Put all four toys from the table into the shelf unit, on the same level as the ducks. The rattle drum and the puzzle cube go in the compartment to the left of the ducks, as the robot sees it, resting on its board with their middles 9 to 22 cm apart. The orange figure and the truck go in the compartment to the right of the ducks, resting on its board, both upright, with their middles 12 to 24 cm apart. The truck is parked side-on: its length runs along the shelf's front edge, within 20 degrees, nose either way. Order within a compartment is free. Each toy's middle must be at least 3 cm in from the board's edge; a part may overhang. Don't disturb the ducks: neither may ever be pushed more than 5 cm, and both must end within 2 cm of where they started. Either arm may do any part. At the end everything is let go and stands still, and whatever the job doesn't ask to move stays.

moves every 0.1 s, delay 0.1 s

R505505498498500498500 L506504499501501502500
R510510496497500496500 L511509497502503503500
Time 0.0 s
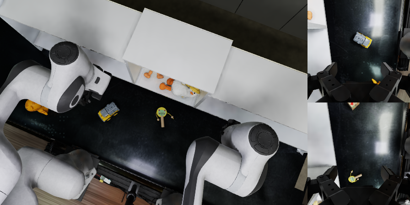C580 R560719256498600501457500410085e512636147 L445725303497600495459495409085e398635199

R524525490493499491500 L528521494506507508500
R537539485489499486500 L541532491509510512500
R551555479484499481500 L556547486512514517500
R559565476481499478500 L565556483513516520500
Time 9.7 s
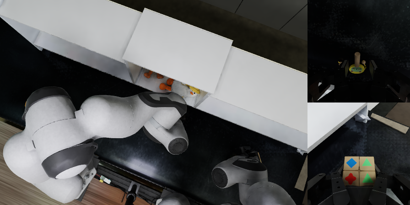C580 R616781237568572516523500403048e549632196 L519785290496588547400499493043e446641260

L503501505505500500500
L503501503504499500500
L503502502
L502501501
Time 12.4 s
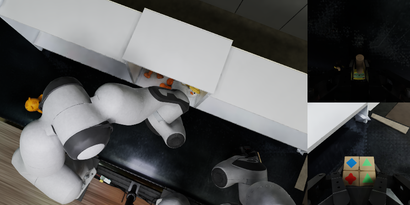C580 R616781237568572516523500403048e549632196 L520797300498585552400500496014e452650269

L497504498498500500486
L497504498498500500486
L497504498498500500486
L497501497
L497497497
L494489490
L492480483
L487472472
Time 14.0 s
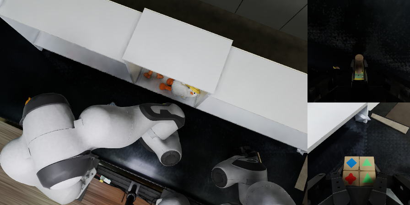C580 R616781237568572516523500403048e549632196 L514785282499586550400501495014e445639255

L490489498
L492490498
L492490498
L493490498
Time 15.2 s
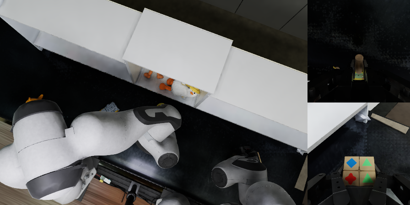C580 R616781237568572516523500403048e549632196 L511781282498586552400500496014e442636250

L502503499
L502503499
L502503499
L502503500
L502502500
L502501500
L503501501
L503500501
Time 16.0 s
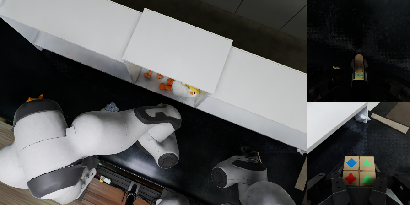C580 R616781237568572516523500403048e549632196 L511782282498586551400499496014e442636251

L503500501
hold
hold
hold
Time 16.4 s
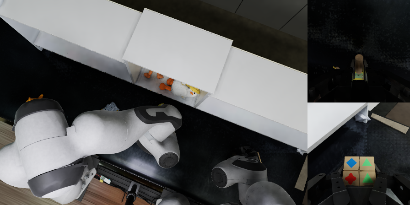C580 R616781237568572516523500403048e549632197 L512782282498586551400500496014e442637251

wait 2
R494500503 L493498504499499500490
R487500506500498501490 L487496506498499501490
R469500514499495502490 L469491514496497502490
R453500521499492503490 L453487520494495502490
R434499529498489504490 L434479528492494503490
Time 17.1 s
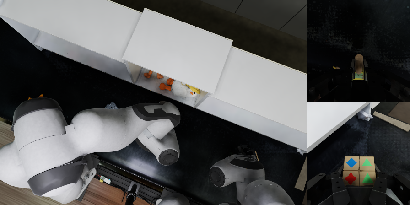C580 R610782240566573518526500403048e547632197 L508783284495588547400498493014e440635250

R423498534498486505490 L420473533492493503490
R416497536497485505490 L413468535492492503490
R415496536497484506490 L410466534492492503490
R414496535497484506490 L411465532493493503490
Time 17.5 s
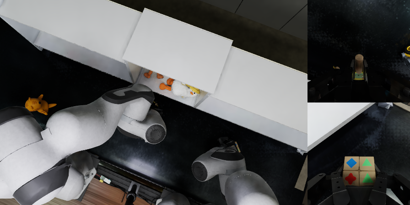C580 R587783252560576525538501407048e540631199 L487778296486593535402491484014e430631244

R415496536497483507490 L412466530493493503490
R415497536497483507490 L414468529493493502490
R415498537496483507490 L415470527492493502490
R415499537496484507490 L416473528493495503490
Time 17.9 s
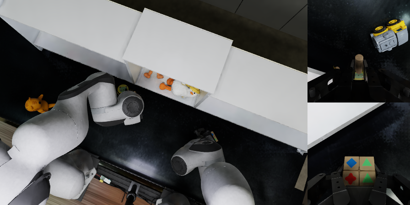C580 R562782263551580532551502414048e533630200 L463770308481595525404487477014e420628234

R414499540496483507490 L418475529494497503490
R414500543497483508490 L424481533498504500490
R412502544497483508490 L428487536502511498490
R412503545497483508490 L434494543509520495490
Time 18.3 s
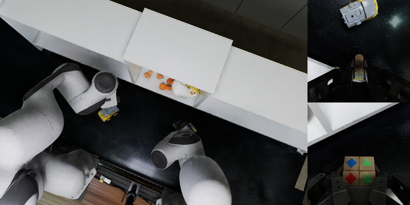C580 R538781273542582538563503423048e528630202 L440764321480596521404484478014e414628231

R412503546496483507490 L439500547514527492490
R413499549498482505490 L444506548516531490490
R415495551500481502490 L447511549516532490490
R417490554502481499490 L457516550513529491490
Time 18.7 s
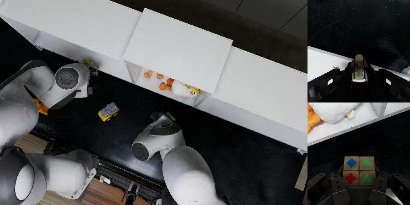C580 R513779286532584545575506435048e525632207 L422762337497591540400495503014e410629239

R419487555503480496490 L465520556511525493490
R419485556504480495490 L482524554507519495490
R419485556505480495490 L495527551504514497490
R419485556505481495490 L504526539502509498490
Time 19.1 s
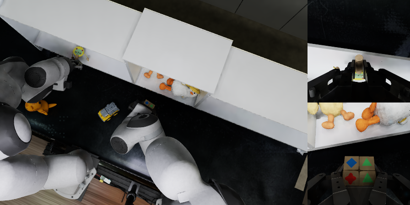C580 R493773298528579554586505449048e522634212 L412765349509587548402499520014e406632255

R420486557504481495490 L508523528501506499490
R423487558504482495490 L508516517501504499490
R427489560504482495490 L507510510501503500490
R442495564503485496490 L504504506
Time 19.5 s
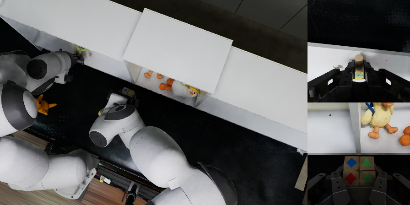C580 R471767312521574564594503465048e519638220 L413772357513587548403500526014e405638268

R455500568502488496490 L502500504
R475507572501492498490 L502498503
R490513576500495498490 L502498502
R498518571499496499490 L502498502
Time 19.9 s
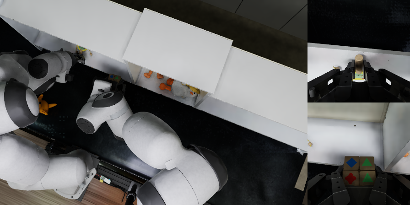C580 R459764330517571568597500475048e518646231 L413773358513587548404500527014e406639270

R501520566499497499490 L502499501
R499521551
R496520539500497500490
R494516527500497501490
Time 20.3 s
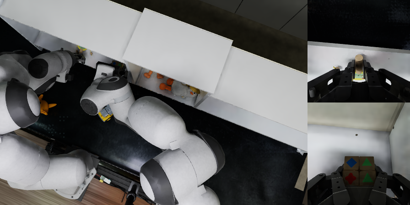C580 R461768344518572567597499475048e519653240 L414773358513586549404500527014e407639270

R494512520500497501490
R495507516501497500490
R497504514501497500490
R498502513501497500490
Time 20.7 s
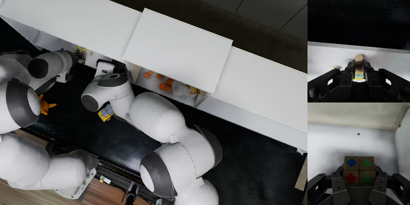C580 R460771346518572567597500475048e519657242 L414773358513586549404500527014e407639270

R499502512501497500490
R499502512501497500490
R499502512501497500490
R499503511
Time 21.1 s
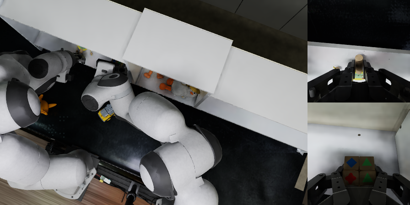C580 R460771347518571568597499476048e519657243 L414773358513586549404500527014e407639270

R498503507
R497502504
R497501501
R498499500
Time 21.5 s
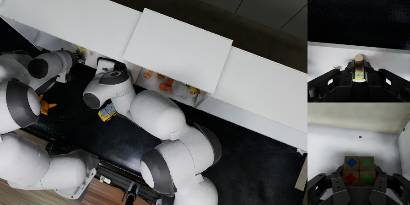C580 R460772349516571568597500477048e519659244 L414773358513586549404500527014e407639270

R499499499
R500498499
R501499499
R501499499
R501499499
R501499499
R501499499
R501499499
R501501498 L500501500
R501503497 L499502500
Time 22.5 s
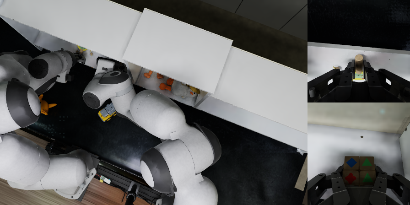C580 R460772349516571568597500478048e519659244 L414773358514586549404500527014e407639270

R501503497500500500537 L500503499500500500528
R501503497500500500537 L500503499500500500528
R501503497500500500537 L500503500500500500528
R501503497500500500530 L501503500500500500518
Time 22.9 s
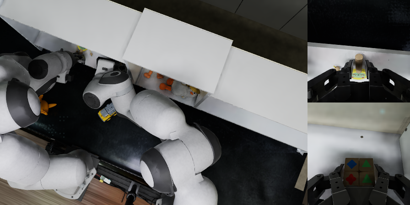C580 R460772349516571568598500478060e519659244 L413773358513586549404500527029e407639270

R500501493500500500521 L501499497500500500509
R499499489500501500512 L500495494
R496492478 L498485486
R495484469 L495474479
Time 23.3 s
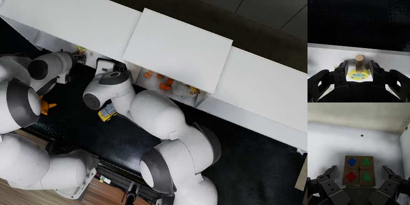C580 R459773347515572568598499479085e519658243 L413773357514586549404500527043e406638268

R495478457498502503500 L489466472499495501500
R496474448496504505500 L482461468499489502500
R500478442490506510500 L475467468497479505509
R504484440486509513500 L471474469496472507509
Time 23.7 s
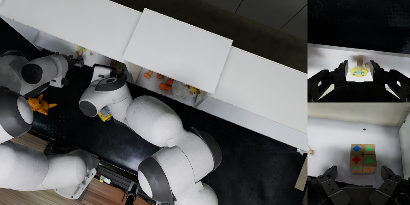C580 R454768337512575566598503478085e519652238 L410766350512587549402502521046e405634259

R510492440480511518500 L470483470495466508514
R513499441477511521500 L469489471495463508508
R514502442474511522500 L467492472495460508513
R514504442474511523500 L465493474495459508508
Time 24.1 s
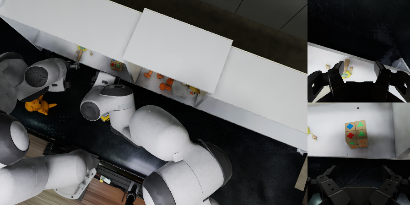C580 R455767321501588548592518466085e523646231 L402764343491590543401496489063e407630247

R510505443474511524500 L464492474495459508513
R507506444474510524500 L465492475495459508508
R503507448474510525500 L468492474496459509512
R500508453475509526500 L470492475498459509506
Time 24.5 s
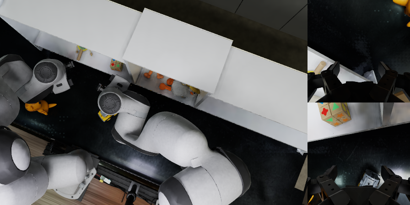C580 R457769307483595525581528449085e534644228 L392764336471591529413488452078e409629240

R494510458475509528500 L473492473501459511507
R489510461474508531500 L474492473503460512500
R485509465476507531500 L476492471506460514500
R483506469477507531500 L478492471509461516500
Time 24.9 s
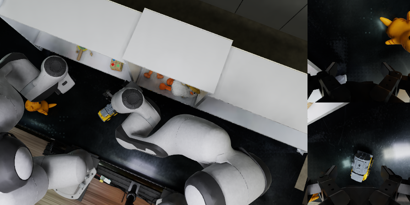C580 R458773296463593507568532435085e549650230 L385765327455588513440481423085e410628238

R483501476482505526500 L479491470511462518500
R483497481486504521500 L479491469512462519500
R485493487492502515500 L478491469512463520500
R487491491495501510500 L478492470512463520500
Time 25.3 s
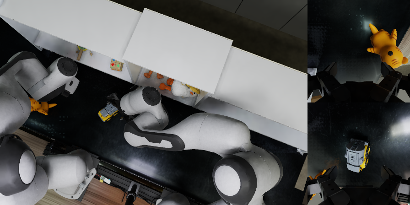C580 R456776291446584496558534426085e563660234 L379765317440580499476481405085e412628239

R490490494497500507500 L479494471512463520500
R492490495498499505500 L480496472512463519500
R494490496499499504500 L482496476511466518500
R496491497499499504500 L483496480510468518500
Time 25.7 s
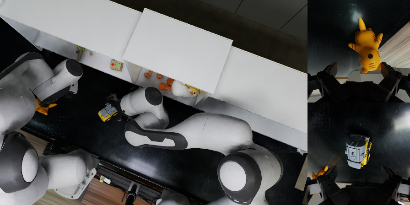C580 R454775290443582495557535426085e566663235 L374766306431571483513489401085e412629241

R498493497499500503500 L487495489508475515500
R500496496 L490494496506481512500
R500499496 L493493503505489509500
R500501497 L494492506504493508500
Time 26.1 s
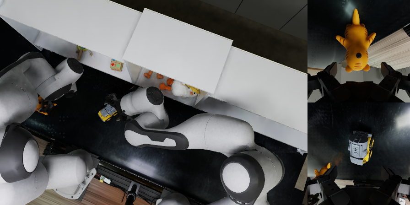C580 R453773290441581495556536425085e567664234 L371766300430566472533495406085e412629245

L495492508503496507500
L496491508502497506500
L496491509502498505500
L496491509502498505500
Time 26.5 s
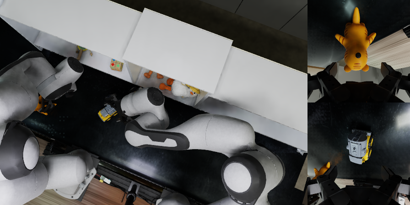C580 R453773289441580495556536425085e567664234 L371766300429565471535497407085e412630247

L497493508502498504500
L498496505501499503500
L498499502
hold
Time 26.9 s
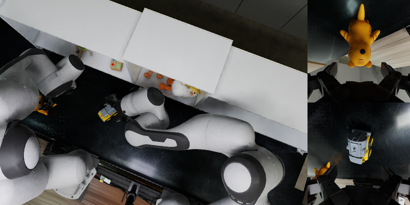C580 R453773289441580495556536425085e567664234 L370764302428563471537500407085e412630247

hold
hold
hold
hold
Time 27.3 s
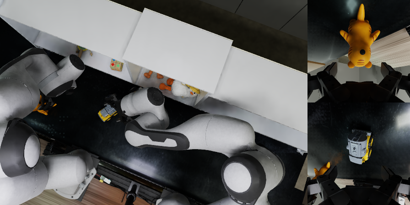C580 R453773289441580495556536425085e567664235 L370765302428562471537499407085e412630248

hold
R499506502 L496503499
R498510504 L493507497
R495523508 L486518494
R492535513500499499500 L481528490
R488541516 L479536488
R485542518 L479540486
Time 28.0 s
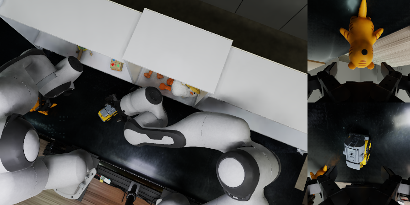C580 R453779290443582493557534425085e564666238 L366767301426561471537500407085e411631251

R485536516502500503500 L483536487
R487531514502500503500 L487530490
R491522511502500503500 L492522494502500497500
R494515510502500503500 L496515498502501498500
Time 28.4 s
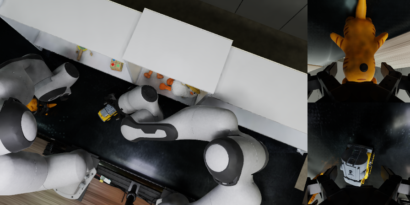C580 R450790293443582492558533425085e559671245 L360776297426561470537499407085e408633259

R495509508502500503500 L498510500502501498500
R497505507502500503500 L500507502502501498500
R497505506502500502460 L501506502502501497460
R498505505502500502460 L501506502502500497460
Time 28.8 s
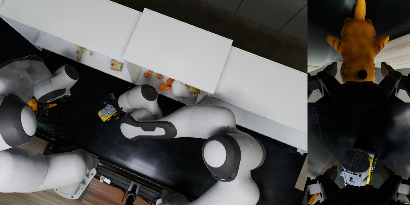C580 R449791294443581492558533425081e559674246 L359778297426560470537499407081e407634260

R498505504502500502460 L501505502502500497460
R498504503502501502460 L500504501501500498460
R498503502501501501460 L500503500501500499460
R499504501501500501460 L501502500500501499460
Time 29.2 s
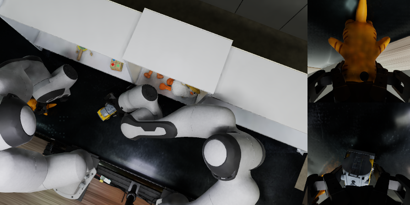C580 R449791295442581493557535426057e559675247 L359779297427562471537500407047e407634260

R499504500501500501460 L501502500500501499460
R499504500500501501460 L502501500500500500460
R500501500 L502497500500500500460
R500497499 L501493499500500500460
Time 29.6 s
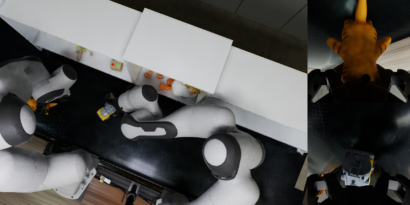C580 R448791295441581494557536426057e559675247 L359779297428563471537500407044e407634261

R500487497 L501483499500500500460
R499476495 L501472499
R498464491 L501460498
R497453487 L501450495
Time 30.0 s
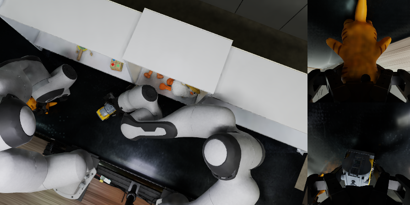C580 R447789296440580495557538427056e560674246 L359777299428563472537501407044e407633257

R501456484 L501451491
R506463483498500496490 L502457489
R509476484498500495490 L503469488
R510485486497500495490 L504479487
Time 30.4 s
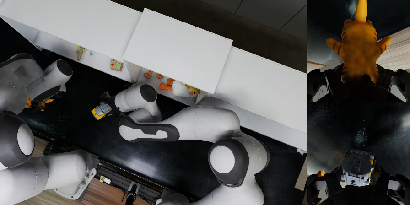C580 R445779295438579496556540427056e561671243 L358767300428564473536502407044e409630249

R509490488497500495490 L504486487497499501490
R508492489497501496490 L504489488497499501490
R508491490497501496490 L504489489497499501490
R507491490497501496490 L504489491497499501490
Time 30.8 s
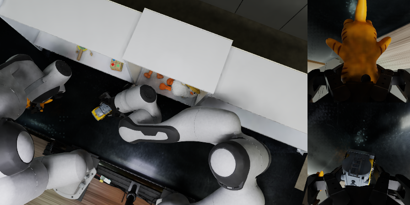C580 R445779294439579496556539427056e561669242 L358766298428564473537502407044e409629245

R507492492497500497490 L503490493
R506494495499500497490 L502492496
R504497497 L501495497
L501498499
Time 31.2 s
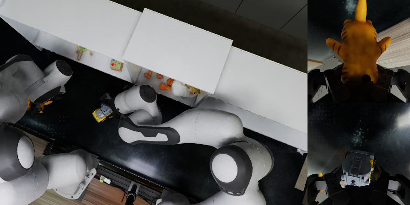C580 R447777292442581494557536426056e561666240 L359764297428563471537500407044e410629243

hold
R498501501
R497501502
R497500502
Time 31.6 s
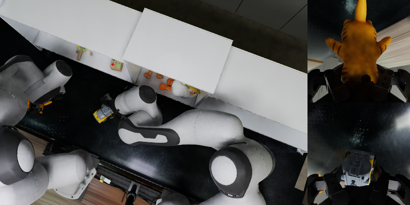C580 R448777291442581494557535426056e561665239 L359763296428563471537500407043e410629242

R497500502
R497500502
R497500502
R497500502
R497500502
R497500502
R505500500499502502490 L506500500500501500490
R512500499499503502490 L513499499499502500490
R532500494498507502490 L532496498499506500490
R550499489498510503490 L549493495499509500490
